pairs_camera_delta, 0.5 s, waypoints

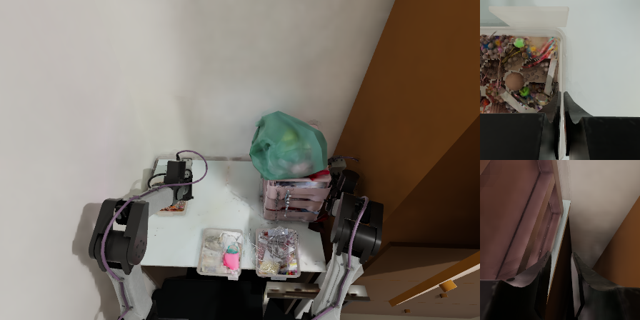R 322 71 1025, -19 -53 83, 98 -4 19, 24. L -212 135 994, 3 -1 100, 100 2 -3, 3. Camera 868, -1 -67 -74

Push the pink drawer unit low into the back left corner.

R: grip=+1 | L: position x=+18 y=+51 z=-59 rotation rx=+1.6 ry=-0.2 rz=-0.2 grip=-3
